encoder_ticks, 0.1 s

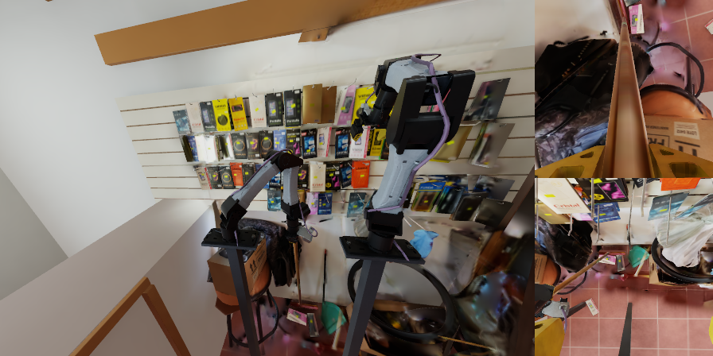R joints -12 77 99 -83 -7 -11, 277 -286 571, 49 2 -87, 2 -100 -1, 82. L joints -48 146 54 14 -9 59, 245 15 45, 25 -5 -97, -93 27 -26, 22. Camera -416 12 672, 91 18 -36, 16 -98 -7
1915,2919,3172,1102,1969,1924,82,1502,3707,2660,2206,1946,2715,22

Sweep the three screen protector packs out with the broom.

1915,2919,3172,1102,1969,1924,83,1515,3724,2684,2199,1937,2730,0
